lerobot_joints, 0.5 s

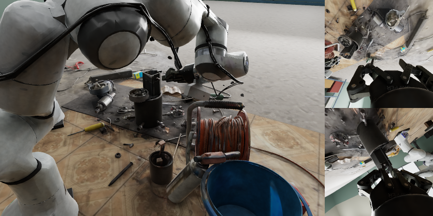R joints -36 32 47 -106 40 102 -90, 513 -22 259, -40 82 -42, -84 -16 51, 22. L joints 1 -62 9 -160 5 125 3, 347 341 390, 46 -2 -89, -1 100 -3, 88. Camera 142 -778 639, 36 77 -53, 91 -42 0
{"right_j1.pos": -36.0, "right_j2.pos": 32.1, "right_j3.pos": 47.3, "right_j4.pos": -106.4, "right_j5.pos": 40.3, "right_j6.pos": 102.1, "right_j7.pos": -90.5, "right_grip.pos": 25, "left_j1.pos": 1.1, "left_j2.pos": -62.4, "left_j3.pos": 8.9, "left_j4.pos": -160.0, "left_j5.pos": 4.6, "left_j6.pos": 125.1, "left_j7.pos": 3.2, "left_grip.pos": 100}

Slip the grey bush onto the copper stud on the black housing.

{"right_j1.pos": -35.9, "right_j2.pos": 31.5, "right_j3.pos": 48.0, "right_j4.pos": -109.9, "right_j5.pos": 41.0, "right_j6.pos": 105.1, "right_j7.pos": -92.5, "right_grip.pos": 0, "left_j1.pos": 1.1, "left_j2.pos": -62.4, "left_j3.pos": 8.9, "left_j4.pos": -160.0, "left_j5.pos": 4.6, "left_j6.pos": 125.1, "left_j7.pos": 3.2, "left_grip.pos": 100}
